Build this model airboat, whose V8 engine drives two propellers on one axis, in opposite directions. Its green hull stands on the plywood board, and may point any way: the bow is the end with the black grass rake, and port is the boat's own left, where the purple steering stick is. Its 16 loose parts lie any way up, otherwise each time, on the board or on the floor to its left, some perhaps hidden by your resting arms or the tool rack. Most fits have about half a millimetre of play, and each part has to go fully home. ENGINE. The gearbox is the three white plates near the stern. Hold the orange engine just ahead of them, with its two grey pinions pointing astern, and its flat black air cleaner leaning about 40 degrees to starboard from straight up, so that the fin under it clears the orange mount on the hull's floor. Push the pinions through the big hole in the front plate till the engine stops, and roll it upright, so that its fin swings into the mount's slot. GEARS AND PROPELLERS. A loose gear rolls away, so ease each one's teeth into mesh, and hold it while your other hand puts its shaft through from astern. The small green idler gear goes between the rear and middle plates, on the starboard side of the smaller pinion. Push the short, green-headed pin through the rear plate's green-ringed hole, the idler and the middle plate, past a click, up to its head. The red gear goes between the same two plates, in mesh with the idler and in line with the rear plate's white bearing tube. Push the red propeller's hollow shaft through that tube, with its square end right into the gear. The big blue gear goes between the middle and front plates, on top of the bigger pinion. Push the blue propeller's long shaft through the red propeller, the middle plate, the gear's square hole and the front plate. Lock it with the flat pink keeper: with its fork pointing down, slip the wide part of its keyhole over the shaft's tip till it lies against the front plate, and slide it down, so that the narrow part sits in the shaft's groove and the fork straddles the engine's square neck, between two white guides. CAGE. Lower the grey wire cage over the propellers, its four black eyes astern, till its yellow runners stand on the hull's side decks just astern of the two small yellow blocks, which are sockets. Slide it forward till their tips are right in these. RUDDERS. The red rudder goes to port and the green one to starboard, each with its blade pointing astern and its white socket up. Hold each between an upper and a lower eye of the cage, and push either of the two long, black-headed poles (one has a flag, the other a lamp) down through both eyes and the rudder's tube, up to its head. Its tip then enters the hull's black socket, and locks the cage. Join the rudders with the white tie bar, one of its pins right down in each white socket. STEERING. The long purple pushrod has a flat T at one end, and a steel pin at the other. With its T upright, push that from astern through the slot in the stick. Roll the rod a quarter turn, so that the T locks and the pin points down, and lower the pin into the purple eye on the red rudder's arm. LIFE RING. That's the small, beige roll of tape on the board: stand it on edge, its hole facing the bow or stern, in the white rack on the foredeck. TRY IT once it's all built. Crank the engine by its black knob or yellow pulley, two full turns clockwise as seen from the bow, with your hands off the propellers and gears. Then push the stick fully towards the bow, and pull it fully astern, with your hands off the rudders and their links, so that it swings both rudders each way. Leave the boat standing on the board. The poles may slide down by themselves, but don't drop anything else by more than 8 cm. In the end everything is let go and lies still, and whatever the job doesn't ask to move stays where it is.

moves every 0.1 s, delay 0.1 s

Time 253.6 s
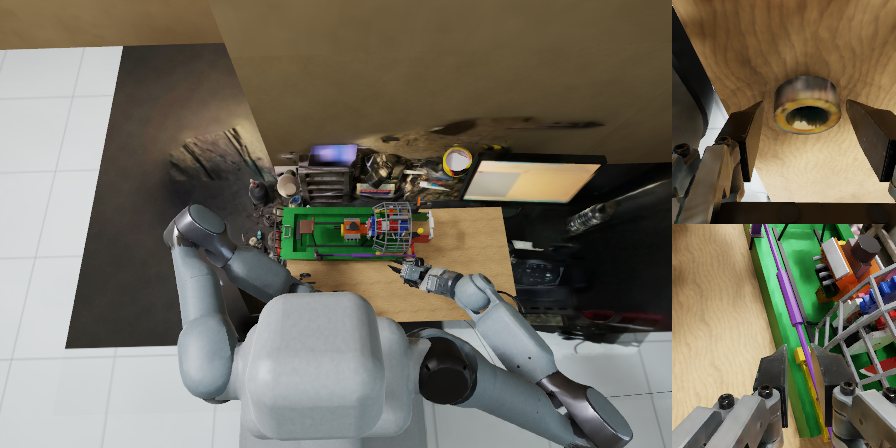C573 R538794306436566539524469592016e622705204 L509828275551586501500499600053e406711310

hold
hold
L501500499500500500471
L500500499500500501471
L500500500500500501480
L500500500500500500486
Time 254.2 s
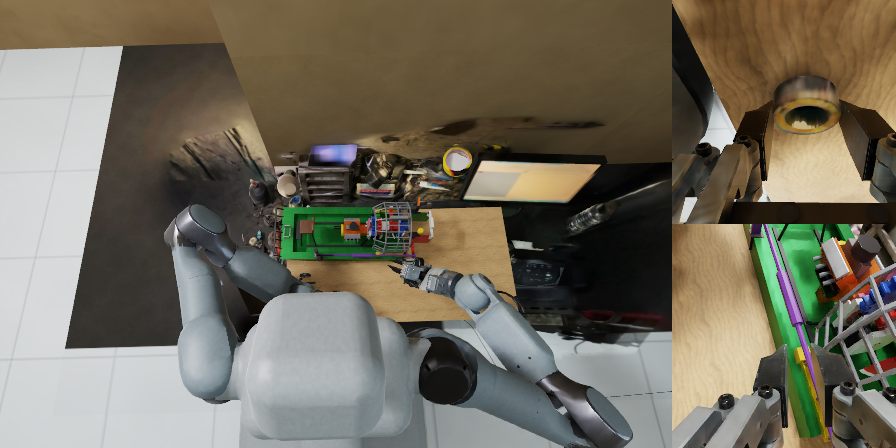C573 R538794306436566539524469592016e622705204 L509828275551586501500499600039e406711310

L500500500500500500486
L500500500500500500486
hold
L500491500
L500482500
L501468503498494500490
L501459504495489501490
L503453510490480502490
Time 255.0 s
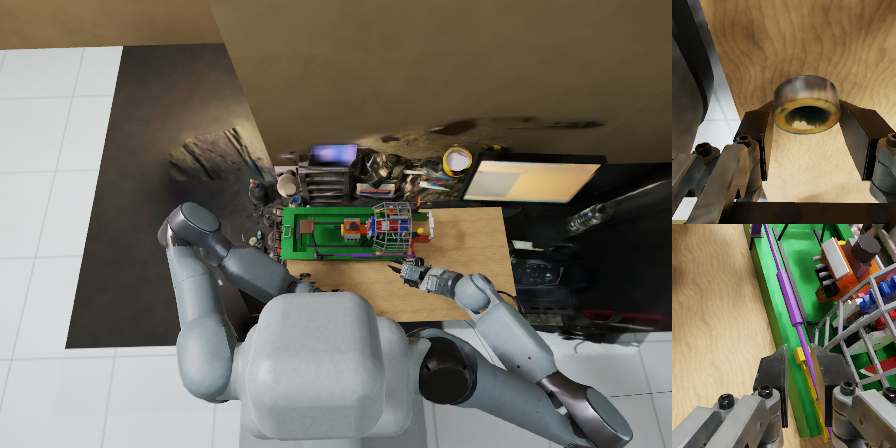C573 R538794306436566539524469592016e622705204 L508820276549587502493502600039e402708309

L503452517487471502490
L500453524486470501490e473497484
L497455525485472501490
L491460532485473500490
L487463535484473498490
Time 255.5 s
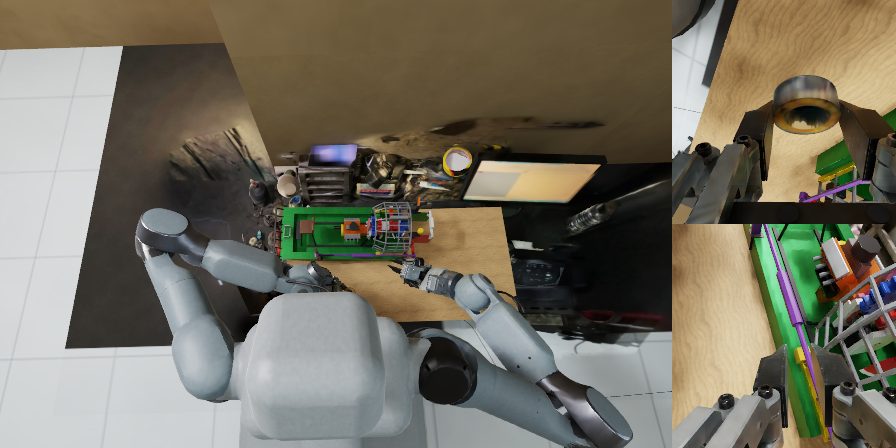C573 R538794306436566539524469592016e622705204 L505798284543590500446525580039e389703303

L478469536482471498490
L474473536480470497490
L470479534479470496490
L467483533479470496490e468493462
L465488531478470496490e472496462
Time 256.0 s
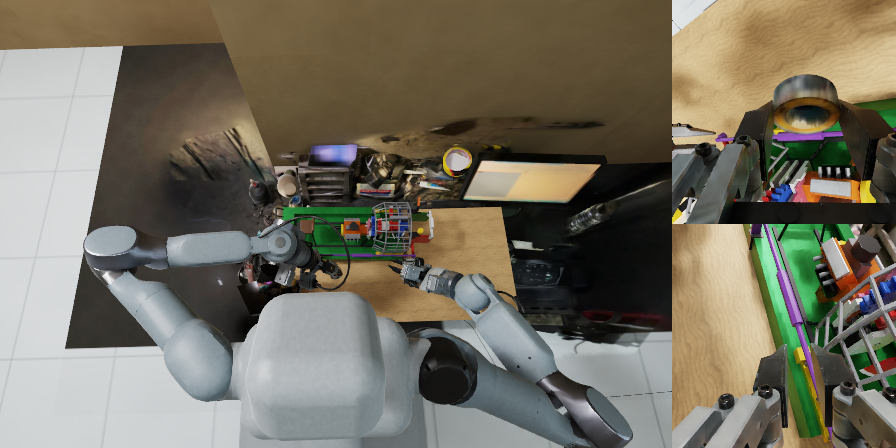C573 R538794306436566539524469592016e622705204 L493784298549586489418550527039e372694289

L463491530477470496490
L460496530477471496490
L460500532477471496490
L460508533476471496490
L460516533476471497490
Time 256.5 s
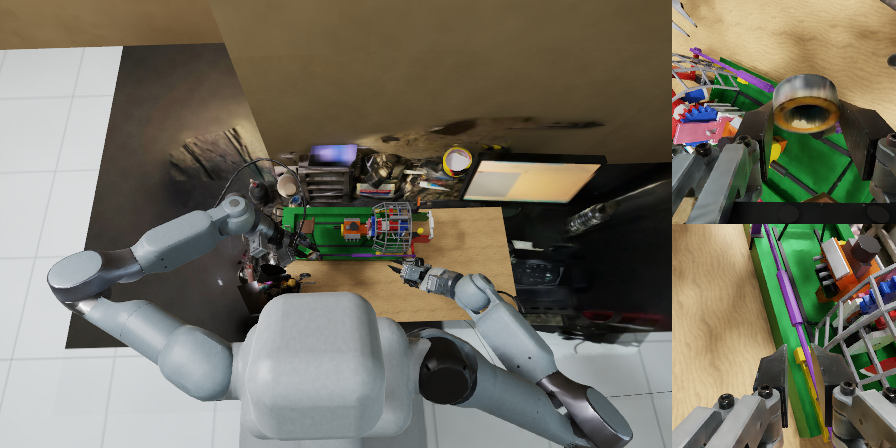C573 R538794306436566539524469592016e622705204 L475780312564575483426553459039e361692274

L462524533476471497490
L464528533476470496490e500516494
L465532533476470496490e502520497
L467533533476471495490
L471532532477473495490
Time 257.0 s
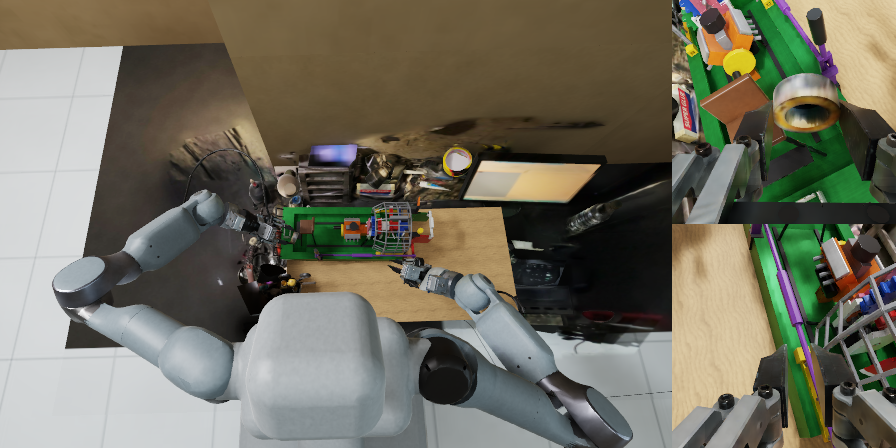C573 R538794306436566539524469592016e622705204 L460791328578561489466527410039e361698271

L472532531478475495490
L479532522485483496490
L485532514491489498490
L493527505496495499490
L496523500e506516502
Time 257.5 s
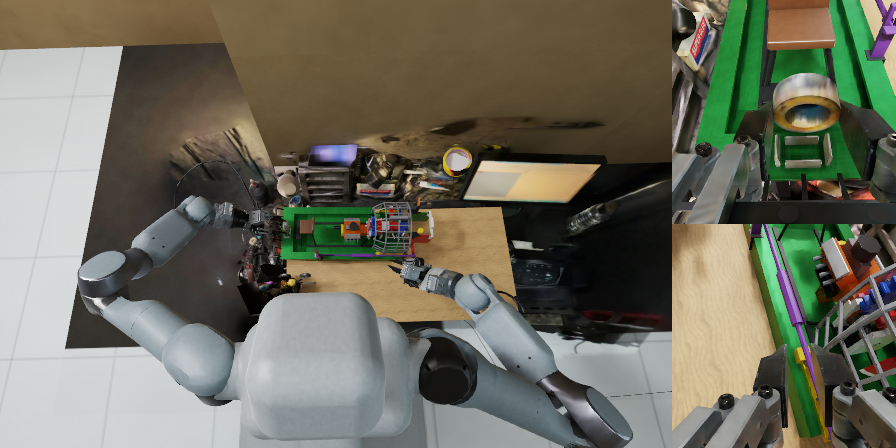C573 R538794306436566539524469592016e622705204 L451804339585553500499501400039e365706275

L498512500e503511499
L499503501
hold
hold
hold
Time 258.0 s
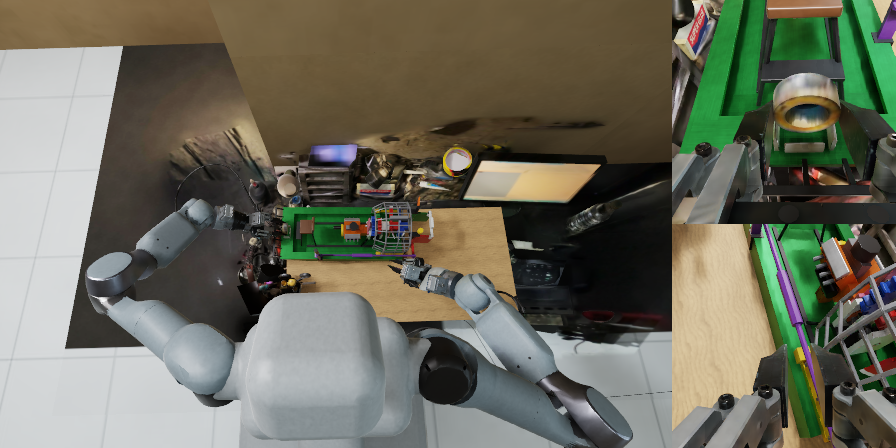C573 R538794306436566539524469592016e622705204 L450809340585553500499501400039e366710275

hold
L501503499
L501506499499500499490
L501505500
L499506501
L499506501
L500505500
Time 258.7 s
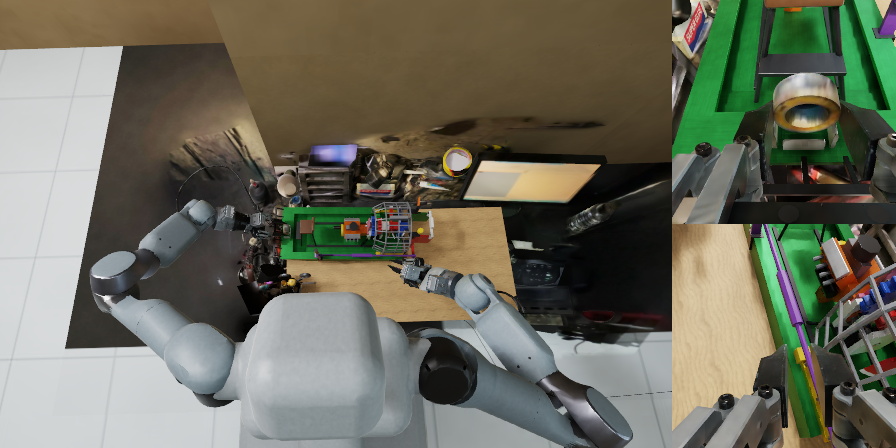C573 R538794306436566539524469592016e622705204 L451811339585553499499500400039e367711276

L500505500
L500506500
L500505500
L499502500e501507497
Le501506497
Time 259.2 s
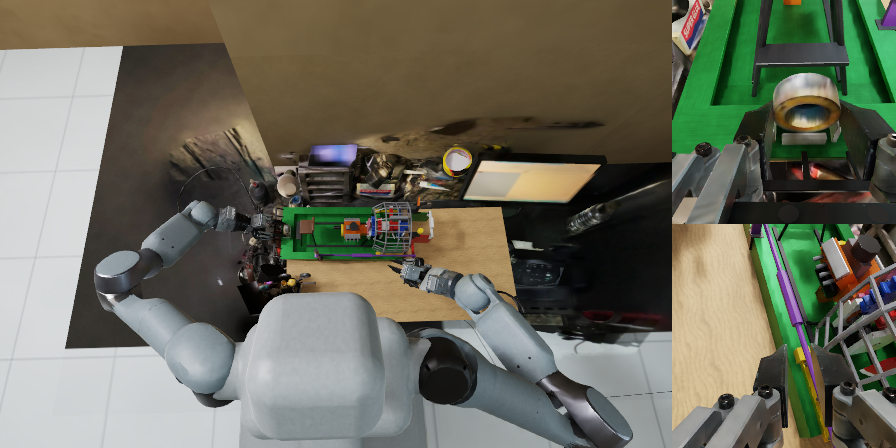C573 R538794306436566539524469592016e622705204 L451813339585553499499500400039e368713277

hold
hold
hold
L499501500500500499514
L499501500500500499509
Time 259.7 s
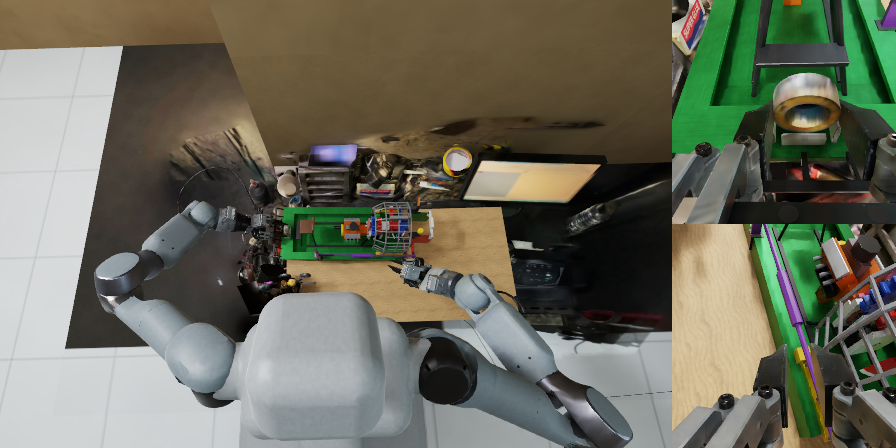C573 R538794306436566539524469592016e622705204 L451813339585552499499500400040e368714276

L500501501500500500506
L500501503
L500501503
L500501503
L500501503
L500501503
L500501503
L500501503
L499492503
L498482503
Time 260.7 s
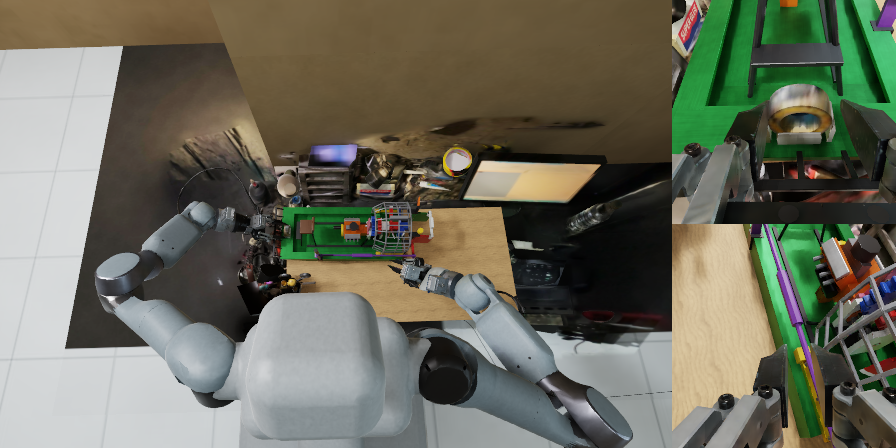C573 R538794306436566539524469592016e622705204 L450813339585552499499499400046e368713275

L503463502500500502500
L510450501500501504500
L527442502502501508500
L539443501502502512500e491478492
L551456497501503515500e500487507
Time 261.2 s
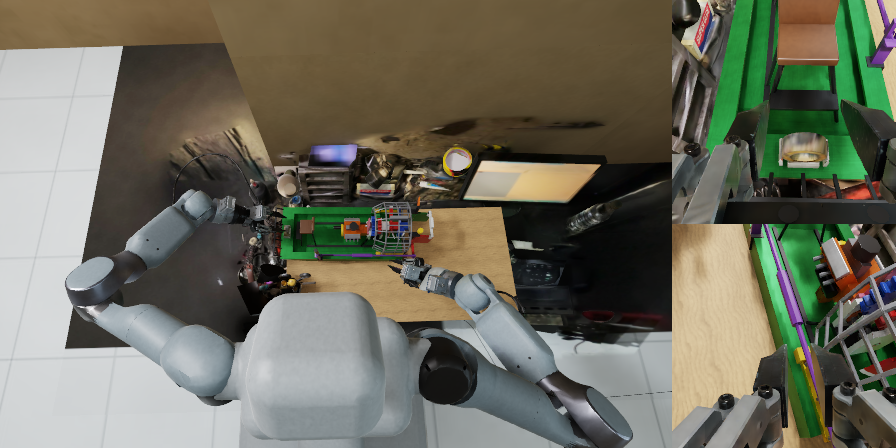C573 R538794306436566539524469592016e622705204 L454795340578563500501498400046e363703272

L554470498501502518500
L555480496501503519500
L555483497501503520500
L550498497500503521500
L549510497500503521500
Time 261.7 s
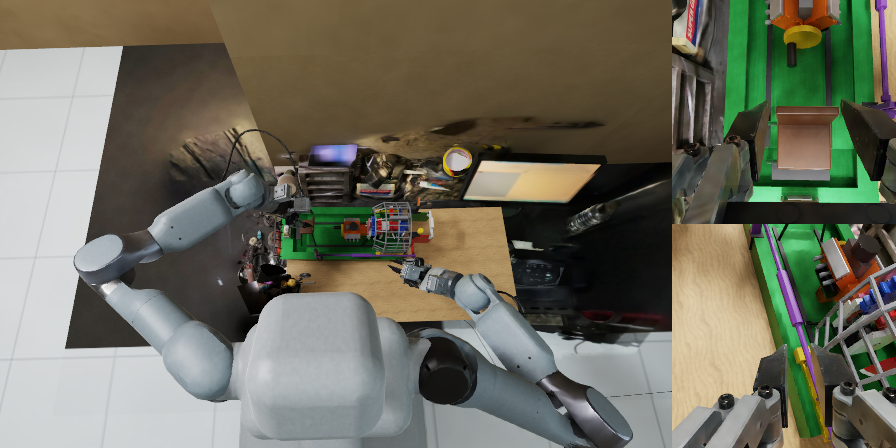C573 R538794306436566539524469592016e622705204 L478785340550587500501499400046e371697287

L533527497500501516500
L514537501501502514500
L503536501500500510500e537482527
L505526501501500507500e530489519
L501513502500500503500
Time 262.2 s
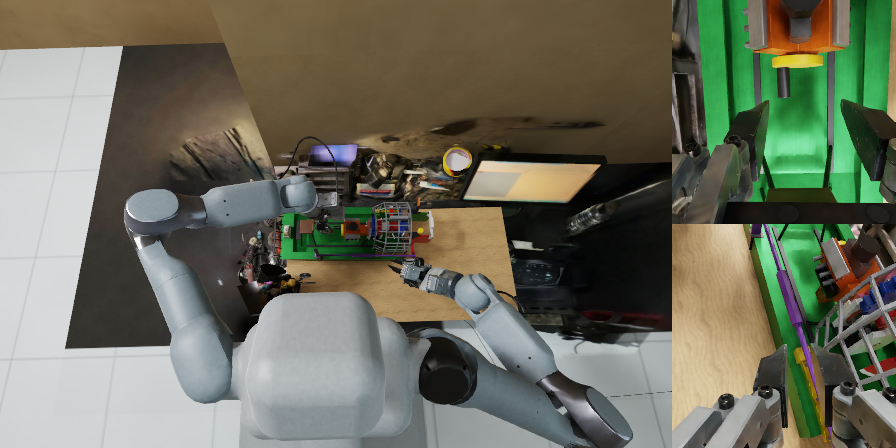C573 R538794306436566539524469592016e622705204 L492798339528596499499500400046e394686309

L500504500
hold
hold
hold
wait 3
L503508504500500500483
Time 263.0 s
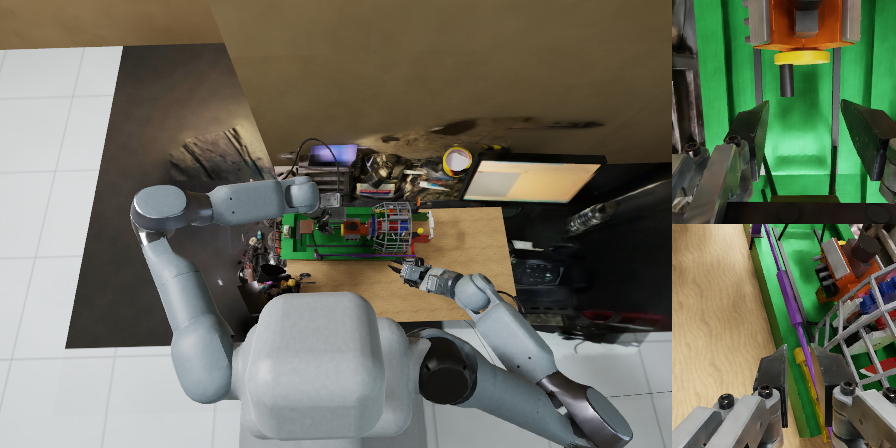C573 R538794306436566539524469592016e622705204 L492800339526596499499499400046e398685311

L505517508501500500483
L506529507500500501488
L507535506e525507511
L506528503e522499510
L500518503
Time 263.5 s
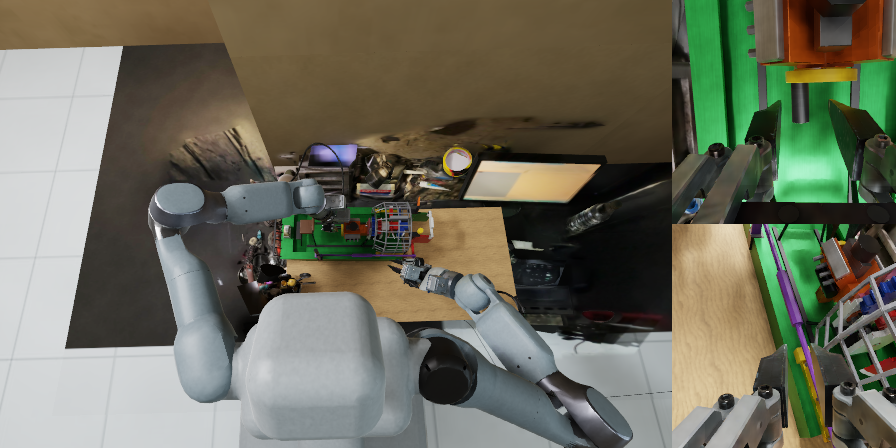C573 R538794306436566539524469592016e622705204 L496811342527596499499499400030e405689314

L500507503
L501503500
hold
hold
L501501500501500499478
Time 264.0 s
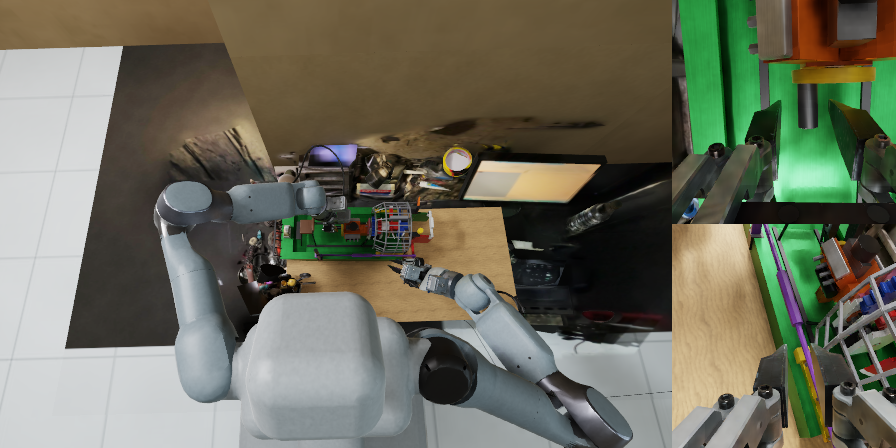C573 R538794306436566539524469592016e622705204 L495814342526597499499500400030e408689315

L500500500501500499478
L500500499500500500485e503493502
Le505492502
hold
hold
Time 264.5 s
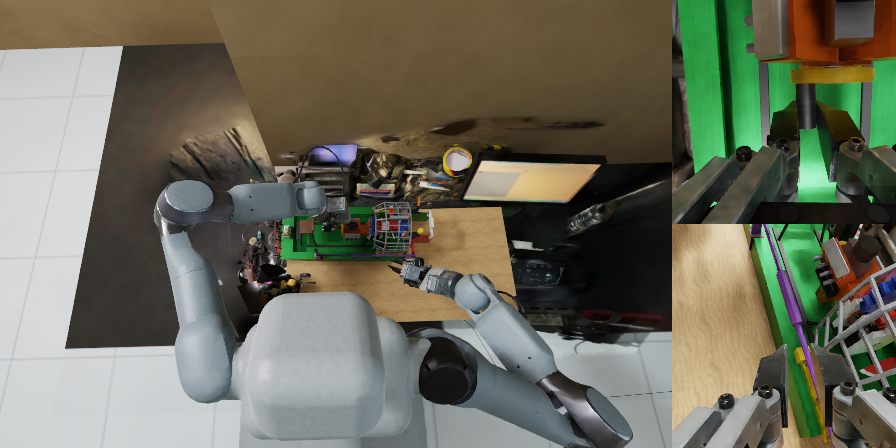C573 R538794306436566539524469592016e622705204 L495814342526597500499500400012e408688316

L500500500500500499505
hold
hold
hold
hold
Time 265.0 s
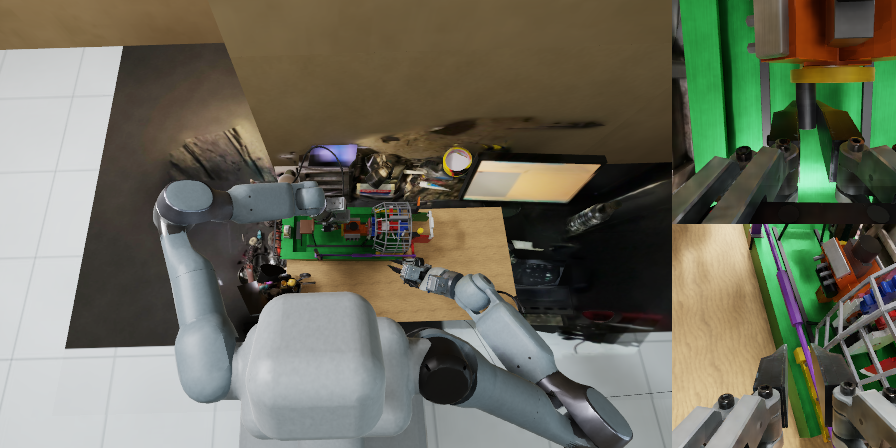C573 R538794306436566539524469592016e622705204 L495814343527596500499500400012e408688316

hold
L500497502
L500494504
L500491503
L500489502e507480503
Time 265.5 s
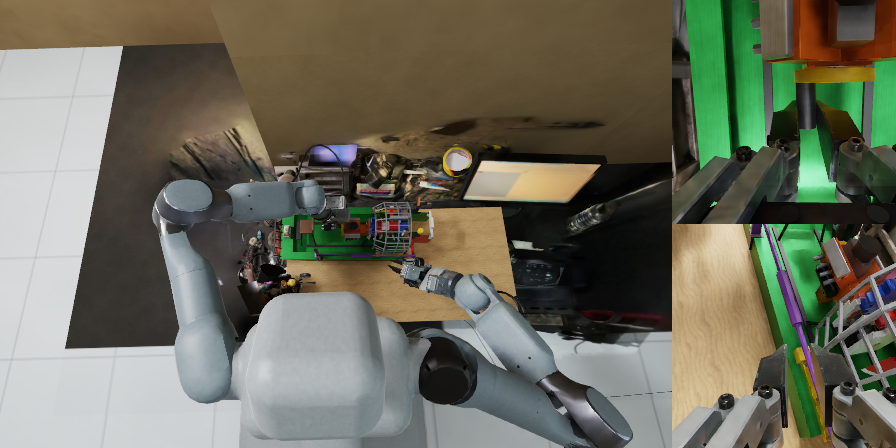C573 R538794306436566539524469592016e622705204 L495813343527596500499500400012e408686316

L500487498e507477503
L499487496
L500491492
L500494490
L501498489e506487501
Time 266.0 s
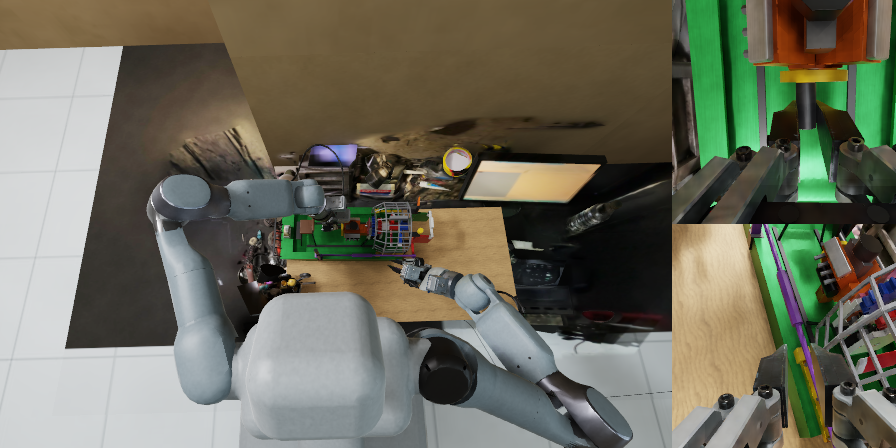C573 R538794306436566539524469592016e622705204 L495808340527596500499500400012e409679316

L501501488e509486502
L499506490
L499509490
L500512493
L500514497e511503504
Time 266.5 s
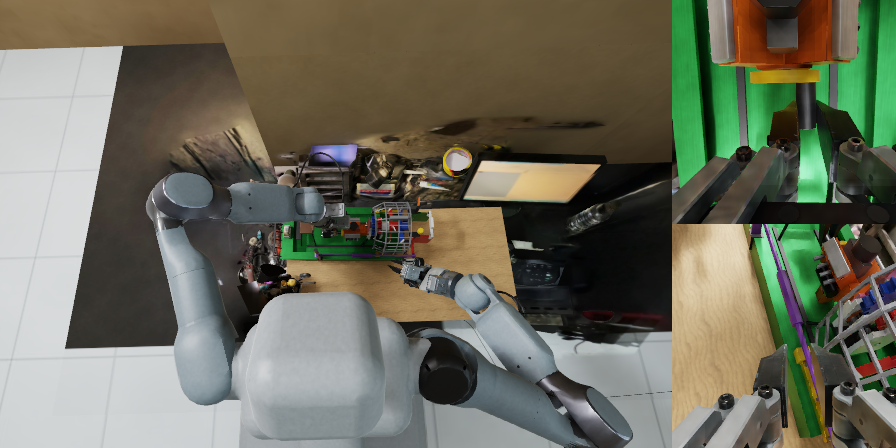C573 R538794306436566539524469592016e622705204 L495810336527596500499500400012e411677317

L500514502e513502504
L499511507
L500508510
L500505513
L500500515
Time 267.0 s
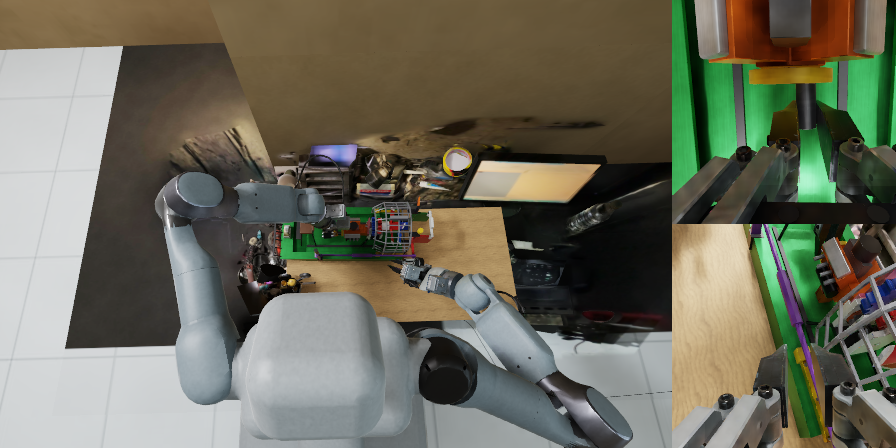C573 R538794306436566539524469592016e622705204 L495816338527596499499500400012e415678318

L500496516
L500491515
L500487513
L500486506
L500486501
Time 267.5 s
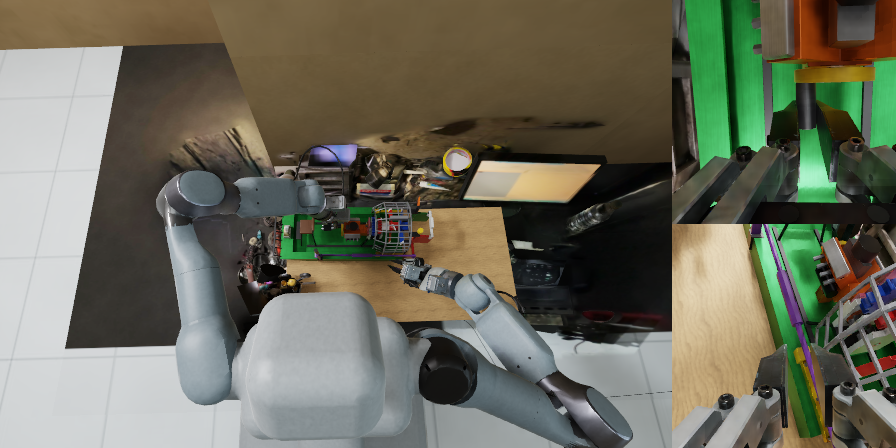C573 R538794306436566539524469592016e622705204 L495813343527596500499500400012e416677318

L500488496
L500489493
L500493491
L501495489
L500500488
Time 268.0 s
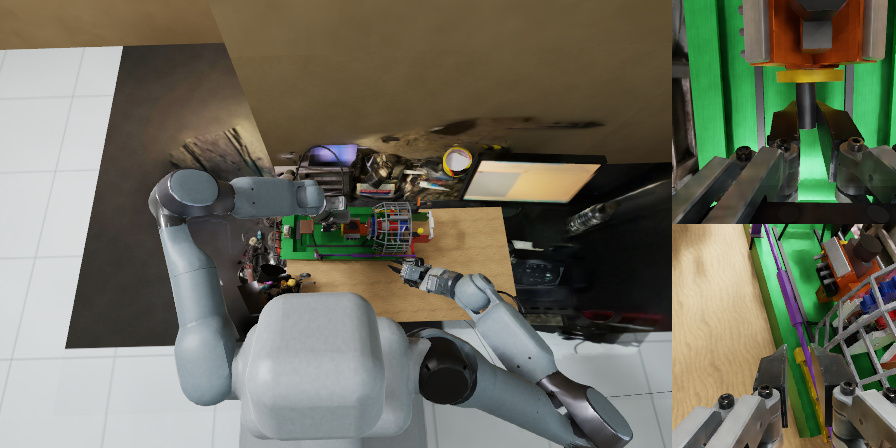C573 R538794306436566539524469592016e622705204 L495808340527596500499500400012e414673317

L500504487
L500509489e505501502
L501512491e508503503
L500512497
L500513501
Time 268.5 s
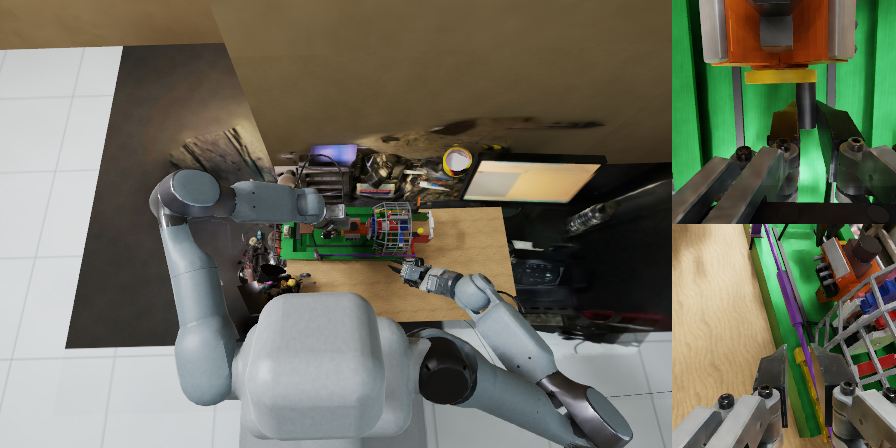C573 R538794306436566539524469592016e622705204 L495811335527596500499500400012e414674317

L500512506
L500510509
L500506513
L500502515
L500497515
